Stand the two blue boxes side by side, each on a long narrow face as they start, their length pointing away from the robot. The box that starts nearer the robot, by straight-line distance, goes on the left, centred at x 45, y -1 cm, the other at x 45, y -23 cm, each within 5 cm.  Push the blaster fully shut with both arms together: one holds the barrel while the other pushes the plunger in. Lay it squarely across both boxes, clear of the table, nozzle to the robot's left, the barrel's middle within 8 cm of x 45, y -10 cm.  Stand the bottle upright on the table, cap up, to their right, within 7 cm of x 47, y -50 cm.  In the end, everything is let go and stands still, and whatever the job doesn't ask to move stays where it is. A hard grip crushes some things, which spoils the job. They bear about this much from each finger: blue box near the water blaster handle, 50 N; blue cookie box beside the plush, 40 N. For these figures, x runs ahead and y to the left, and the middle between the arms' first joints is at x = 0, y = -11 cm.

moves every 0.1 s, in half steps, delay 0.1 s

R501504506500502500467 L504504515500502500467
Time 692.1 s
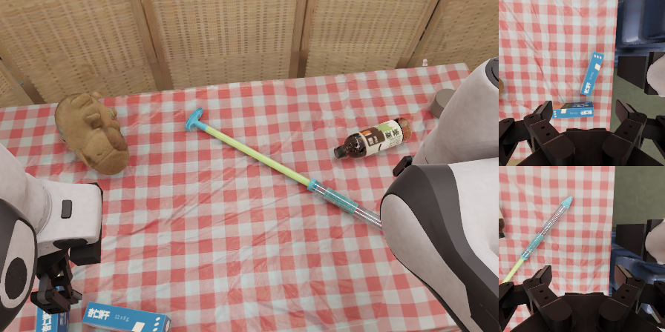C561 R562652308503600499514499401085e576566192 L438651291500600501515501401085e454566174

R500508512500506500467 L507508530500506500467
R500516522500512500470 L515516557500510500470
R500526535500516500479 L523524581498514500479
R500532540500520500488 L527530594496518499487
R497536544498520500500 L530534602494520499500
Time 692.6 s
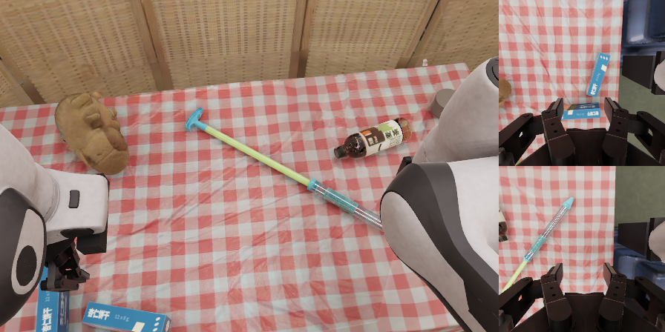C561 R563653310502600500509500400054e576565193 L440652297499600503511503401054e453564179

R495536546498522502500 L529536608494520499500
R494534548498522502500 L529536610494520497500
R494526538498518502500 L522528587496514497500
R492526537498518502500 L522528587496514497500
R490528539498518502500 L526528589496516497500
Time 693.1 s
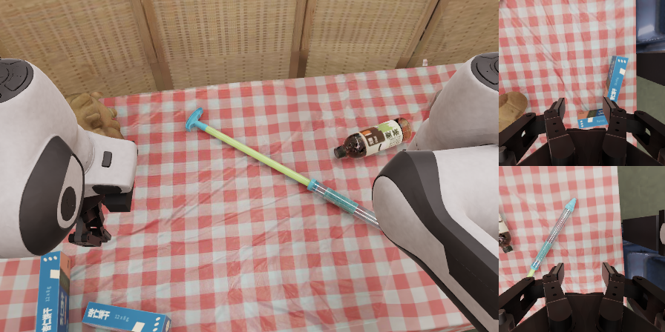C561 R564659317502600500498500400052e574562202 L444657314499600502501502400052e451559199

R489530543498522502500 L529530598496518497500
R490526537498518502500 L525526581496516497500
R490528539498518502500 L525530585496516497500
R489530541497518504500 L526532591496516499500
R491532545497520504500 L526532601498518500500
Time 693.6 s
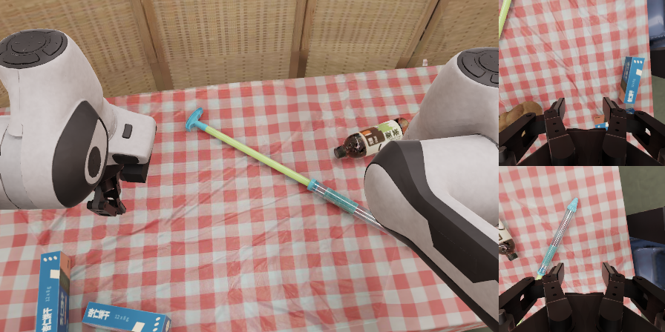C561 R564663322503600500488501401052e573560209 L448660328499600501493501400052e450558214

R490528537497518504500 L523528585498516500500
R492530539498518502500 L522530587498516500500
R489530541500520502500 L522532591498518500500
R491532545500522502500 L522532601498518500500
R490528537500518502500 L519530584498516502500
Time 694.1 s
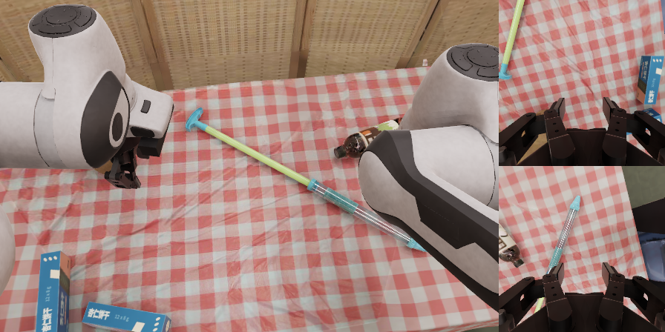C561 R564666327502600500479501402052e572558216 L452663340500600501485501401052e449559227

R492530539497518504500 L518532588498516502500
R491532541497518504500 L519534592498518502500
R491536545499520504500 L522534601498520502500
R490532539499518504500 L517530584498516502500
R490536539497518504500 L518532586498516502500
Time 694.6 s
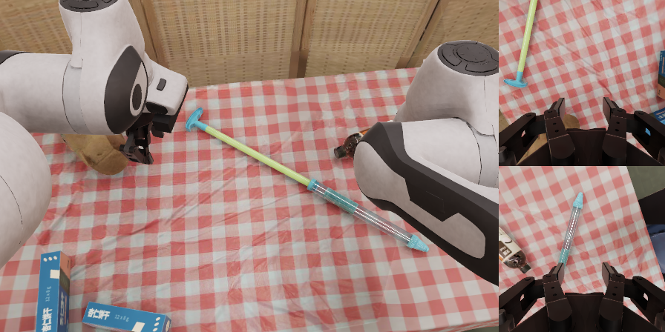C561 R564670333502600500470501405052e571558224 L456667355501600502477502403052e449564240

R489540541497520504500 L520532588495516503500
R489544545500522502500 L523532597495518503500
R490538539500518502500 L517528580495516503500
R490544537500516502500 L519532584496516501500
R492546537498516502500 L518532588496518501500
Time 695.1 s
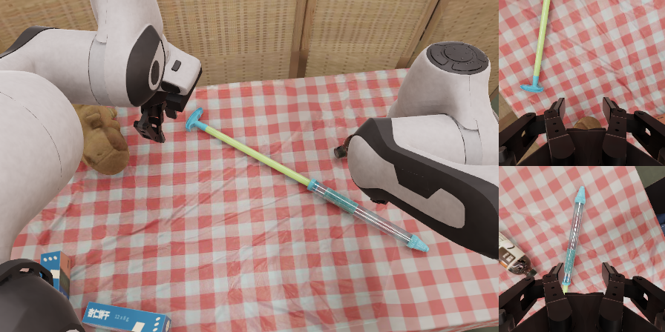C561 R563676338501600500461501408052e571558232 L459670368501600502469502405052e450570253

R494552539500516502500 L521534597496520501500
R493544533498514502500 L517528580495516503500
R493548531498512502500 L519534584495516503500
R493550529500512502500 L520536588495516503500
R495556532500514502500 L523538597496518501500
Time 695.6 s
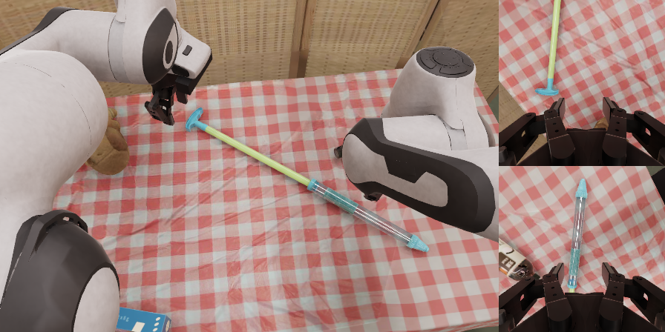C561 R563683342501600500454500411052e571559241 L463674383501600502460502408052e450581266

R496548526500512500500 L517534582496516501500
R494552523500510500500 L515548580496516501500
R494554523500508500500 L515558580497516504500
R494558523500508500500 L518568586497516504500
R497548520500506500500 L515558569498512502500
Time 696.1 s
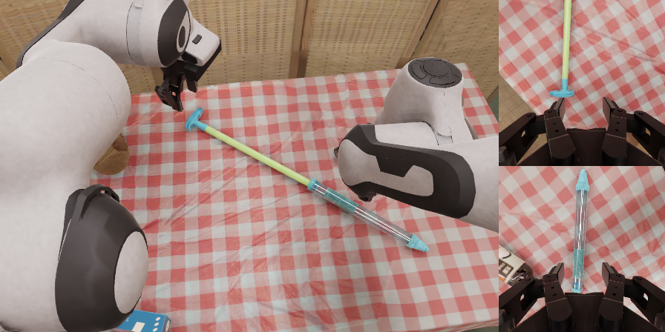C561 R563691345500600500449500414052e571561249 L466681395501600501453501412052e452594277

R497552520 L514570563498512502500
R497556518500506500500 L509580554498510502500
R497558516 L508586552498510502500
R498552514 L507576542498508502500
R500548512 L505572533500506502500
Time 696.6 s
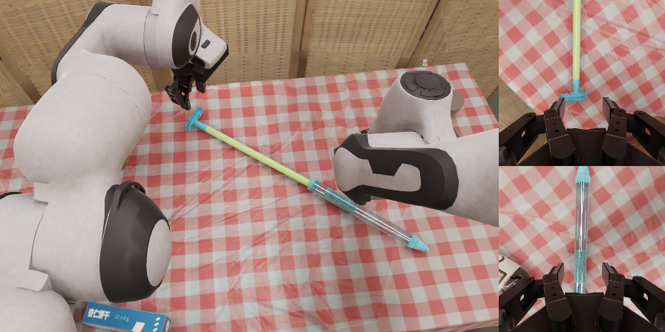C561 R563698346499600500448500415052e571562255 L468692403501600500449501414052e453607285

R500542512 L502564525500506502500
R500538512 L501554518499506504500
R500534512 L500548514
R500530510 L500542514
R500528510 L500536512
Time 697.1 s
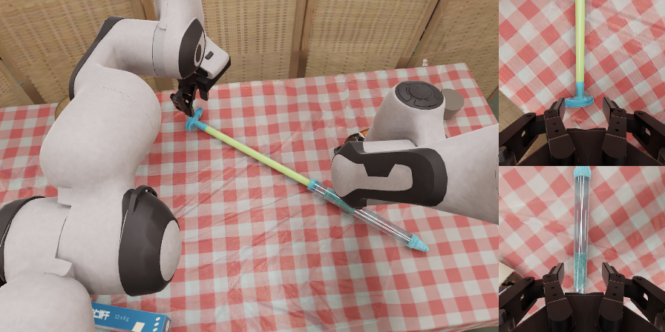C561 R562704346499600500447499415052e571564259 L469701405501600499448500415052e454617288

R500522510 L500528512
R502520511 L498526510
R502520511 L498526510
R502522511 L498528510
R503522509 L498530510
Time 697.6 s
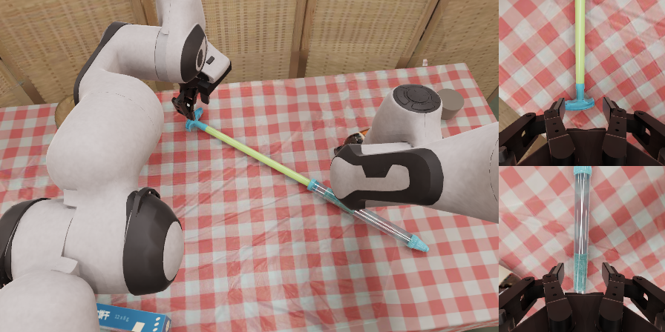C561 R562706347499600500447499415052e571565261 L469705406501600498448499415052e454619289

R503520509 L498528512
R503518509 L498522512
R503514509 L498516512
R502512511 L498514512
R502512511 L498512510
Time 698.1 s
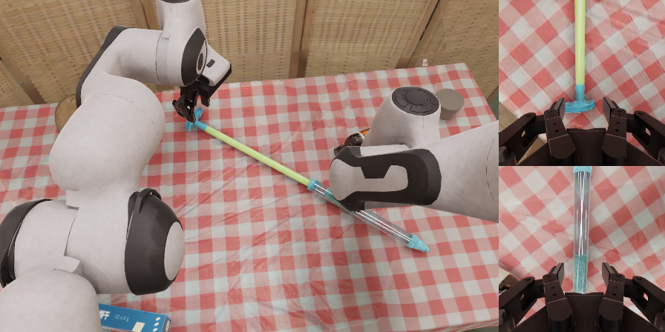C561 R562707347499600500447499415052e571565262 L469707406501600499447499415052e454621289

R503512509 L501512508
R503512509 L501510508
R503512509 L499510506
R503512509 L499508506
R503512509 L499510506
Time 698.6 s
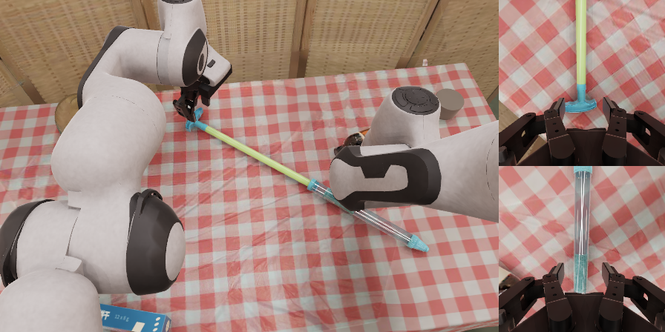C561 R562707347499600500447499415052e571566262 L469707406500600499447499415052e455621290

R503512509 L499510506
R501512506 L499510506
R501508504 L499510506
R500504502 L497508506
R500500502 L499508504
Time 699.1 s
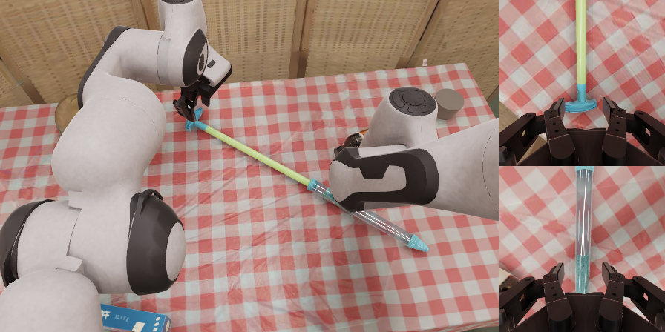C561 R562708348500600500447500415052e571566263 L469708406500600499447499415052e455622290

L499506504
L499506504
L497504504
L497506504
L497506504
L497506504
L497506504
L497506504
L499504504
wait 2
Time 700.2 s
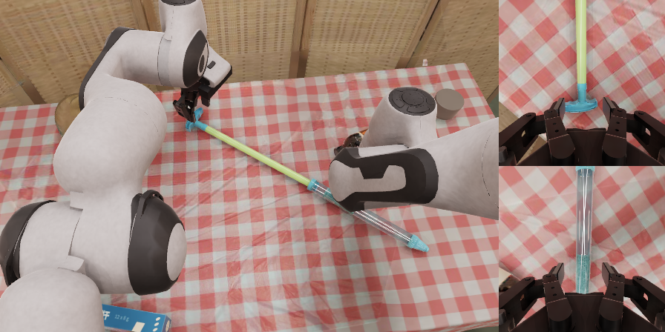C561 R562708348500600500447500416052e571566264 L469708407500600499446499416052e455622290

hold
hold
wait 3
R500516498 L500516498
R500532498 L502532498
R499558496500502500500 L504558499
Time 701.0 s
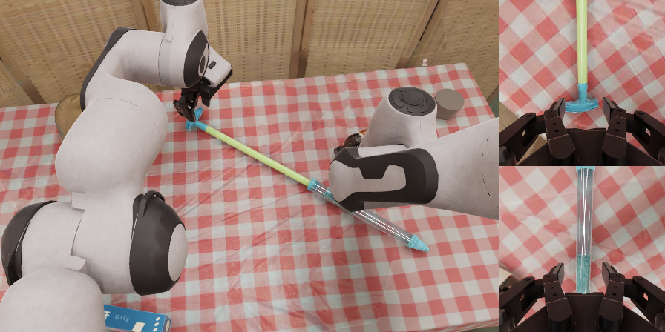C561 R562709348500600500447500415052e571567265 L469709407499600499446499416052e455624290

R499582494 L506578499
R501586494 L506578501
R501582494 L504570503
R503562496 L501548504
R504542503 L501528506
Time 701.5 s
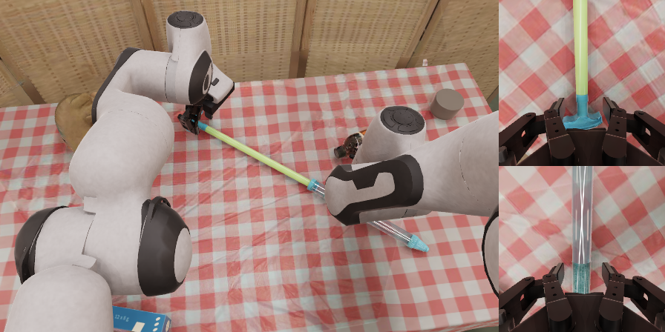C561 R562722347499600500446500416052e571571272 L470723406499600499446499416052e455630291

R503522507498500498460 L501510506502500498460
R505510507500500498460 L501500506502500498460
R503504507500500498460 L501496506502500498460
R503504505500500498460 L499498504500500498460
R504504503500500498468 L500498502500500500469
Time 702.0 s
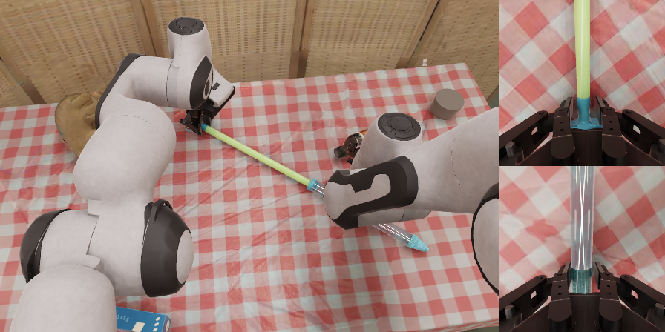C561 R562724347499600500446500416027e571573275 L470724407500600500446499416023e456632291

R502506500500500498473 L500500500500500500477
R502506500498500498474 L500500500500500500482
R502506500498500498474 L500500500500500500482
R502506500 L500500500500500500482
R502506500
R502506500
R502506500
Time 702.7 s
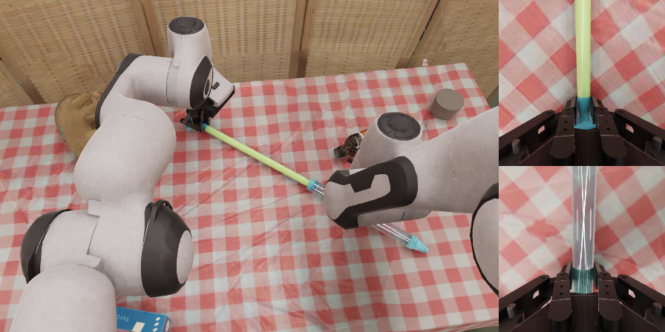C561 R562724347500600500445500416026e571573275 L470724407500600500446500416018e456632291

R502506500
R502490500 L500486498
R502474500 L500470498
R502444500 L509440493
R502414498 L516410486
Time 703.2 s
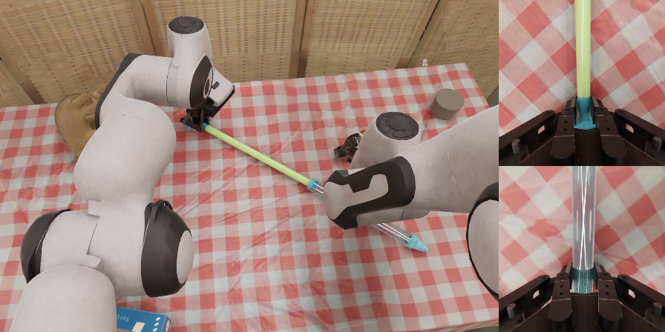C561 R562723348500600501445501416026e570572273 L470723408499600501446500416018e456630291

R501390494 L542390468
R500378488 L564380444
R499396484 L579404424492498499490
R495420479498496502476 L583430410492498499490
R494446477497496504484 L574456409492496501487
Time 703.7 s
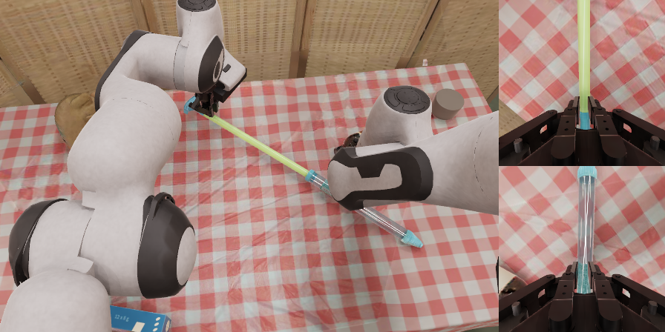C561 R563708350502600501444502417011e570567266 L479707407500600503444503417009e458620289

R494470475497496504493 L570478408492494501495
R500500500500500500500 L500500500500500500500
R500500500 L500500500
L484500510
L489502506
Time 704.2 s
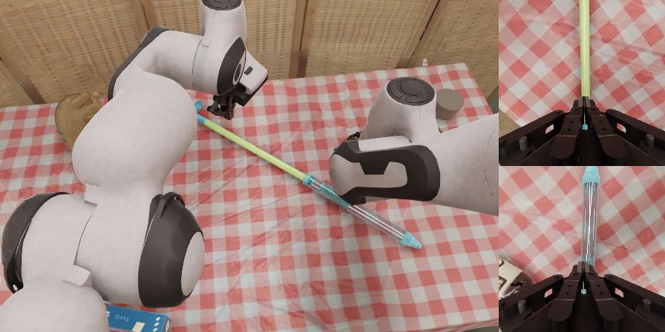C561 R563705351502600501445502417001e570566263 L487704401499600502443501418001e462612286

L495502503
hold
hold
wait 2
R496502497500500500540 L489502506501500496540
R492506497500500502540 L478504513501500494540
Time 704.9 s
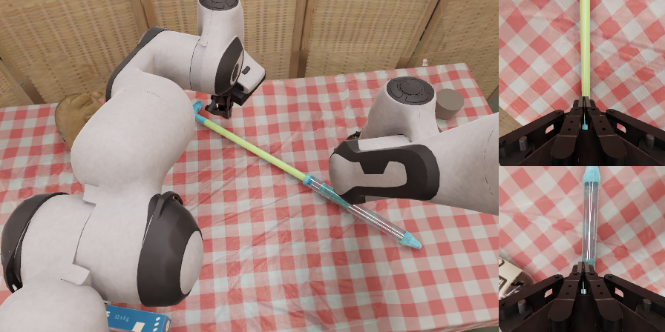C561 R563705351502600501444502417004e570566263 L487704402499600503443502418004e460613286

R484520497500502502540 L455508527506500491540
R478532496497502504540 L439512539508500487540
R474536496499502504531 L443512537508500487532
R474548500499502504523 L445526538508500485524
R475556502499502504515 L451536539509500483515
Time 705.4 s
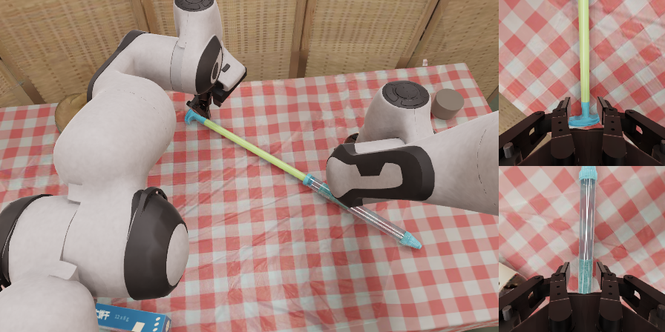C561 R562708350502600500444501417041e570567265 L476706407501600507443506418040e456615288

R479554503499502504507 L462538534509500483507
R485556506 L477552527507498485500
R487550506 L491556519504498488500
R489546508 L504556513502500490500
R491536507 L511544510501500492500
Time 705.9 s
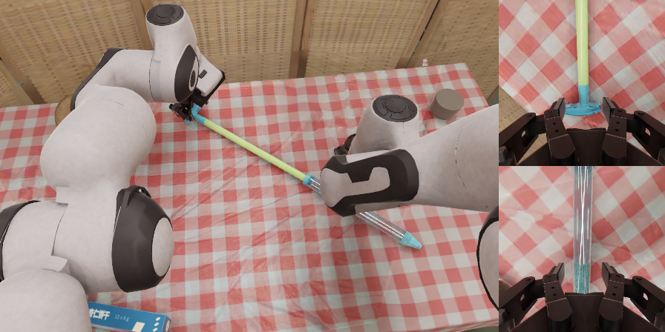C561 R560717349501600499443500418052e569571271 L467716412506599511443513419051e451621290

R491530507 L513536508501500492500
R493524507 L513528506501498492500
R493522507 L513522506501498492500
R493520507 L513518504501498492500
R495518507 L513516504501500492500
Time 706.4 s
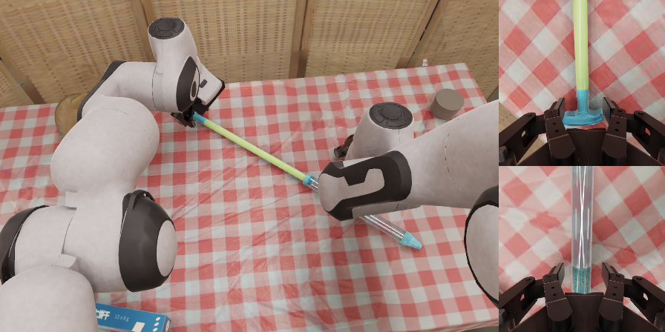C561 R560721350501600499443499418052e569573275 L467722413507599512443514419051e451626291

R495514507 L512512502501500494500
R495514507 L512512502499500494500
R495514507 L512514502499498494500
R495514505 L512510502499498494500
R495512505 L514508500499498494500
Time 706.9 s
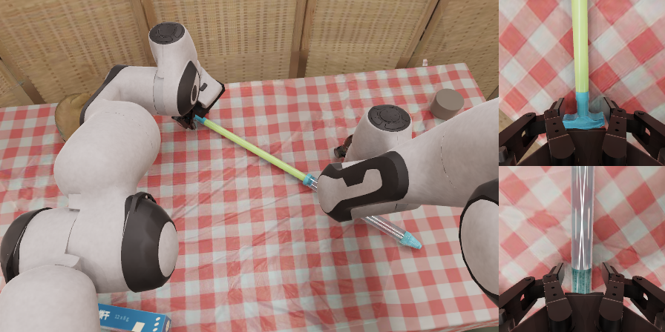C561 R559723350501600499443499418052e569574276 L467725413507599512443514419051e451629291

R497508506 L514502500499498494500
R497506506 L514500500499498494500
R497504506 L514500498499500494500
R497504506 L514500498499500494500
R497504506 L512500498499498494500
R497504504 L512500498499498494500
R497504504 L512500498499498494500
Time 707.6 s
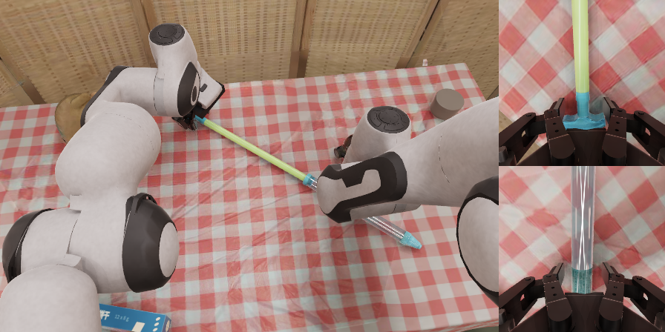C561 R559724350500600499443500418052e569574277 L467725413507599512443514419051e451630291

L512500498499498494500
L512500498499498494500
L512500498499498494500
L512500498
L509500497
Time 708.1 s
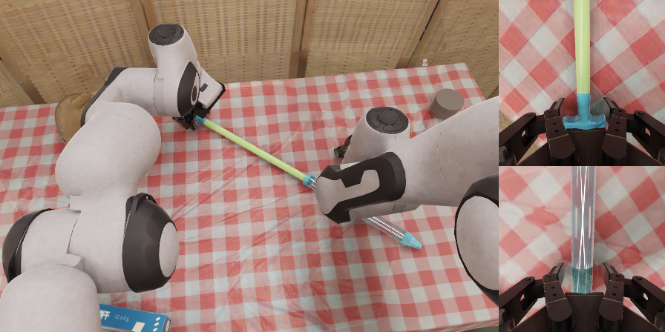C561 R559724350500600500443500418052e569575277 L468725413508599512444515419051e451630291

L506502499
L504502499
L504502499
L504502499
L504502499
L504502499
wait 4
R500504498 L502504498
R500508498 L502506498
R500508498500502500460 L502506498500500500460
R500506500500502500460 L502506498500500500460
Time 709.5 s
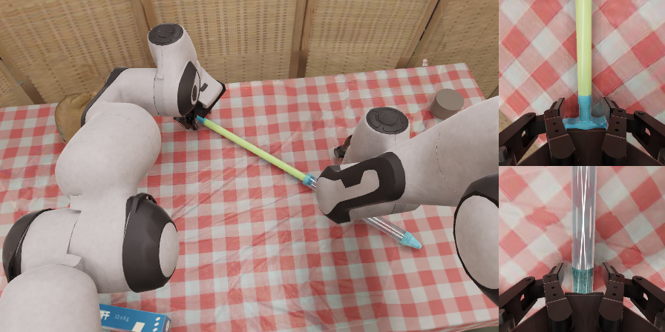C561 R559725350500600500443500418050e569575277 L468725413509599512444515418050e451630291

R500502500500500500460 L502506498500500500460
R498500500500500500460 L502508498500500500460
R500502500500500500469 L502510500500500500469
R502502498500500500474 L502510500502500500477
R502502498500500502474 L502508500502500500482
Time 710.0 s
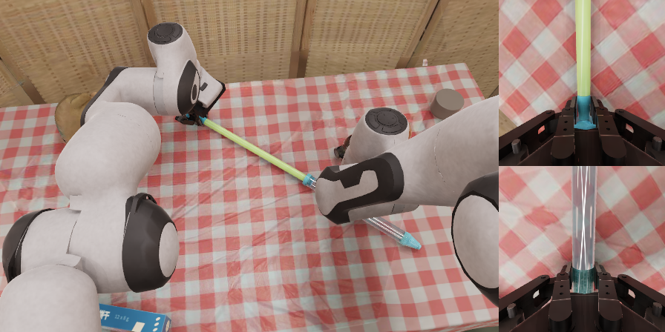C561 R559725351500600500443500418026e569575278 L468725413510599512444515418018e451630291

R502502498500500502474 L502508500502500500482
L502508500502500500482
L502508500
L502508500
L502508500
L502508500
R502486498 L502492500
R500470498 L500476500
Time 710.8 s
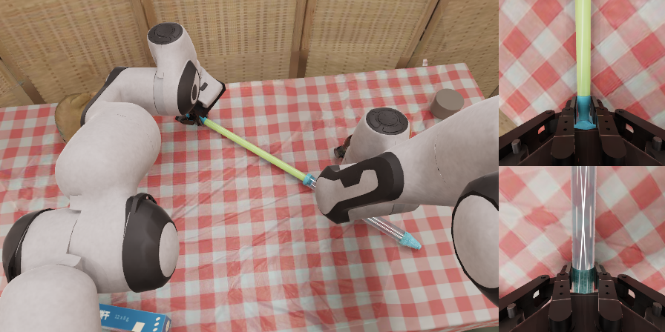C561 R559725351500600500442500419026e569575277 L469725413510599512444515418018e451629291

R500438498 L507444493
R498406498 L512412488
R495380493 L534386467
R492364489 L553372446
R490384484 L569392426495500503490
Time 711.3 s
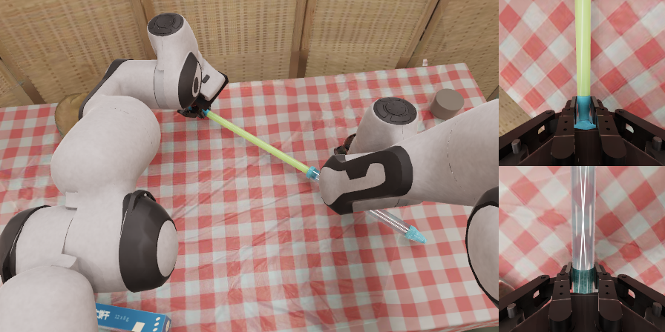C561 R560717353500600501441501419026e569572273 L472716415511598515444518419018e452625290

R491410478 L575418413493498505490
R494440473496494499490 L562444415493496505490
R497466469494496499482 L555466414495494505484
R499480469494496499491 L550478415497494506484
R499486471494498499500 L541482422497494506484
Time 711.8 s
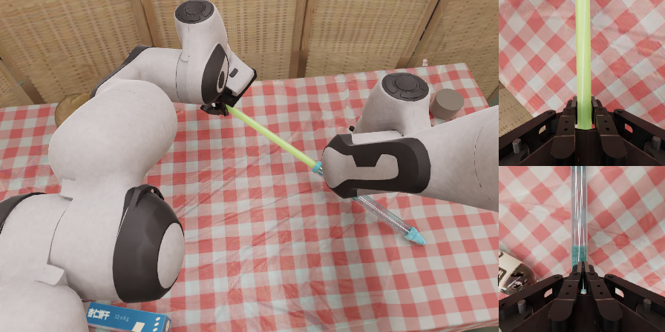C561 R559705354499600502442501419001e570567264 L490705405512598513442518420016e457609286

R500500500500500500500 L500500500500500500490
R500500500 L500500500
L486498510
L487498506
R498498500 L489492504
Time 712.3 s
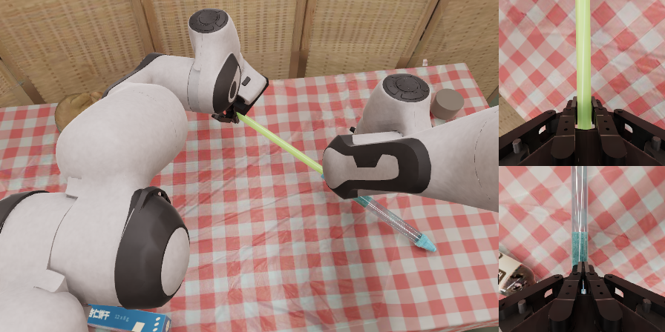C561 R560705354499600502442501419001e570567265 L494707402512598513442517420016e458607284

R496496499 L489490504
R496496499 L489490504
R496496499 L489490504
R507500493498498500540 L489502504
R518502487498498500540 L489514504
R541518474496498499540 L489534504499498504490
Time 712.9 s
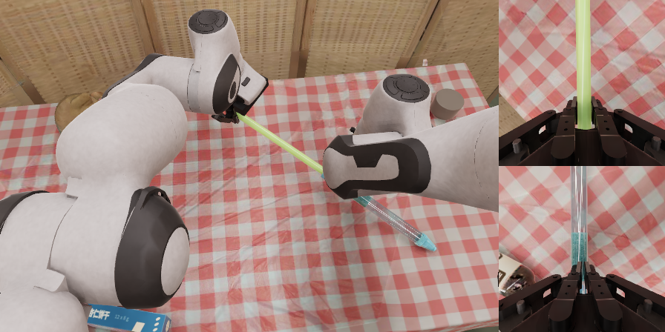C561 R560705354499600502442501419013e570567265 L493707402512598513442518420016e458608285

R561532463494496499540 L491554503
R559534461494496499531 L493552505
R544554469496498499523 L493556505501498506490
R526572478498498498515 L493556507501496508490
R511564484500498498507 L493542507501496508490
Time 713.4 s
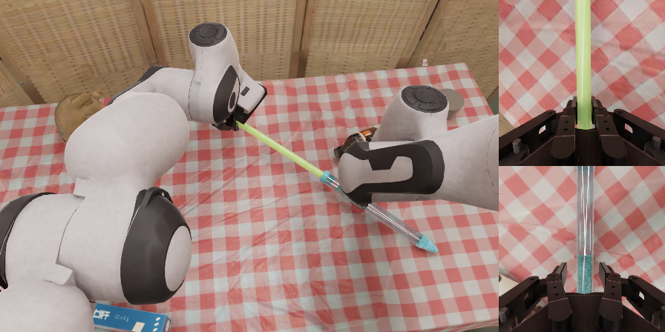C561 R569712350499600500442499419052e572569268 L493716401513598512443517420016e458612286

R504564488 L493538507503496509490
R504562490 L492534509503496509490
R505548495 L491526509502496511490
R505536497 L491520507502498511490
R504520499 L491512509502498511536
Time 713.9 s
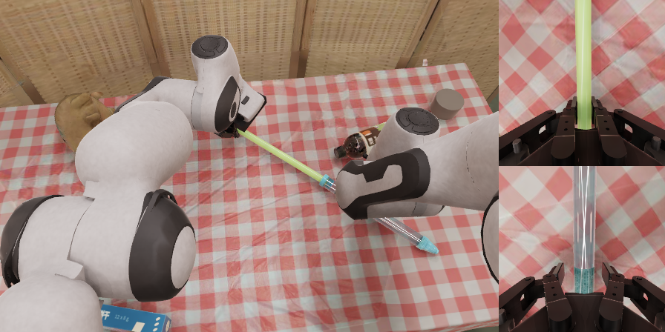C561 R569724348499600500442499419052e573573275 L493723401513599512443517419016e459616288

R504508501 L491506507503498509536
R504500503 L491502507503498509536
R503496505 L491500507503498509527
R504496503 L491498507503498509519
R504496503 L491498505503498509511
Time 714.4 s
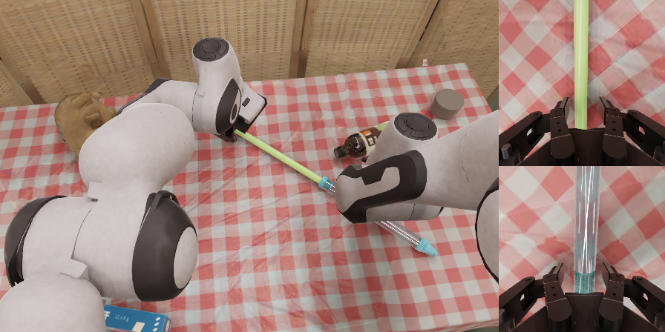C561 R569725348499600500442499419052e573574276 L494724402512599512443517419049e459617288

R504496503 L491500505501498508500
R504496503 L491500505501498508500
R504496503 L489500504501498508500
R504498503 L489500502501498508500
L489500502501498508500
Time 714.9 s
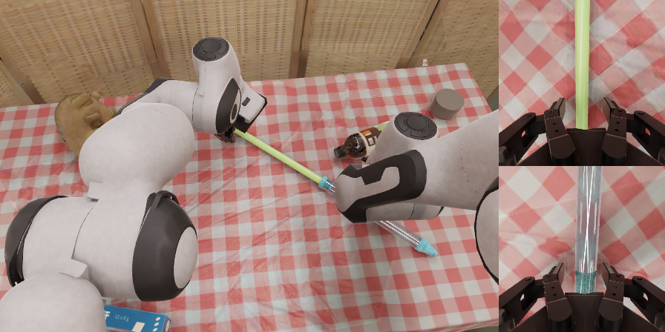C561 R569725348499600500442499419052e573574276 L494723402512598512443517419051e459617288

L489500502501498508500
L489500502501498508500
L489500502501498508500
L471500514501498508500
L455500525501496508500
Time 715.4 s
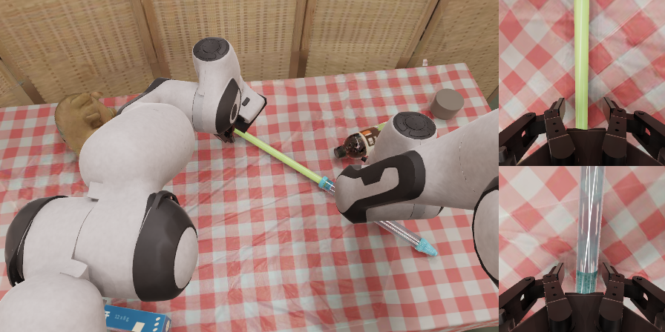C561 R570725348500600500443500418052e572574276 L493723403511599513443517420051e459617288

L462500522499496506500
L459502526
L462502524
L462502524
L462502522
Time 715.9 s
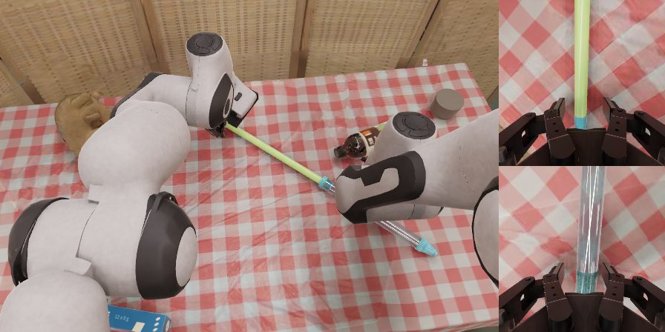C561 R570725348500600500443500418052e572574276 L487723407509599514444516418051e458620289

L467502519
L471500516
L480500511
L482500509
L483500507
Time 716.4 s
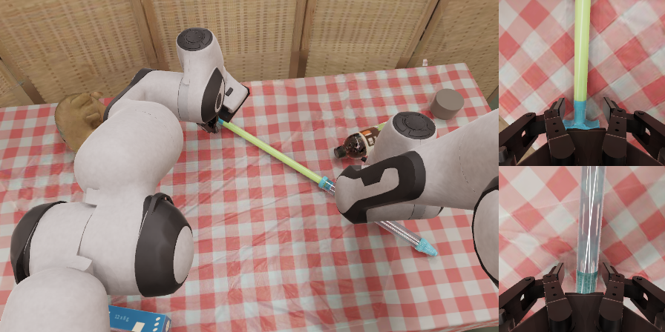C561 R570725348500600500443500418052e572574276 L482724410508599514445516418051e457624290

L480500509
L478500509
L483498505
L488498502
L492498499
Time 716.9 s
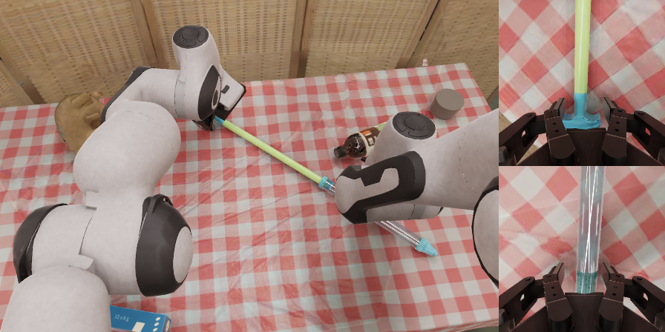C561 R570725348500600500443500418052e572574276 L480724412508599514445516418051e456626290

L494498497
L494498497
L494498497
L494500497
L494500497
L495500495
L495498495
L495498495
L495498495
L495498495
L494498497
L496498499
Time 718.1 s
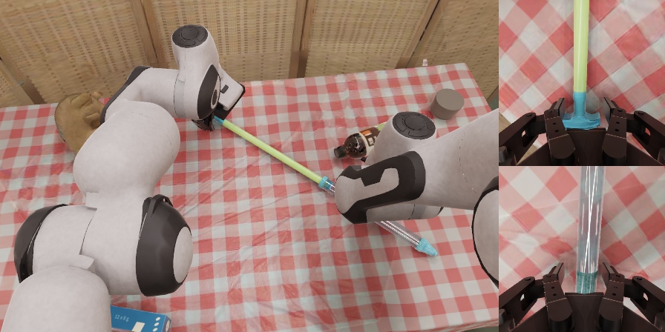C561 R570725348500600500443500418052e572574276 L479724412508599513444515418051e456627290

L498498500
hold
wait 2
R497502495500504502500 L514510502500506498500
R493504491500506502500 L526520504501510496500
R493504491500506502500 L524520504501508496500
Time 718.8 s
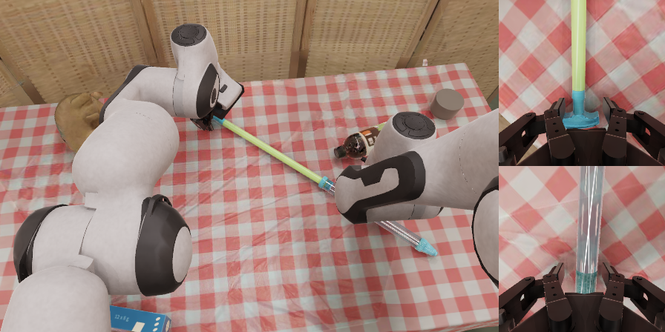C561 R570725348500600500442500418052e572574276 L480724412509599512442515420051e456628291

R493504491 L515516505
R493504491500504502460 L507508505500502500460
R495504491500502502460 L506508503500502500460
R495504491500502502460 L506508503500500500460
R495504491500502502460 L508510503502500498460
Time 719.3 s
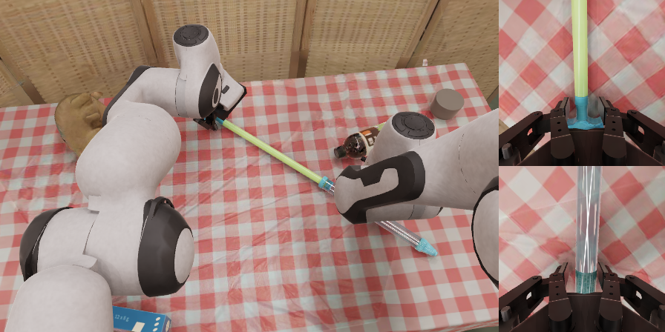C561 R569725348500600500441500419036e572574276 L481725412509599512441515421036e456630291

R495504491500502502469 L508510503502500498469
R495504491500502502474 L508510503502500498477
R495504493500500502474 L510510504502500498481
R495504493500500502474 L508510503502500498481
R495504493 L508510503502500498481
R495504493 L508510503
R495504493 L508510503
R495504493 L508510503
R495504493 L508510503
R495496493 L514504498
R495490493 L519496493
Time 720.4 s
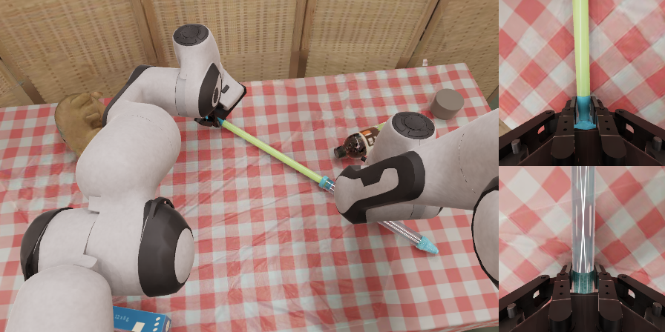C561 R569725348500600500440500420026e572574276 L481725412509599511441515421018e456630291

R495482493 L536490479
R497476493 L550482466
R497476495 L571482447
R496476497 L588482429
R496480499 L576484431
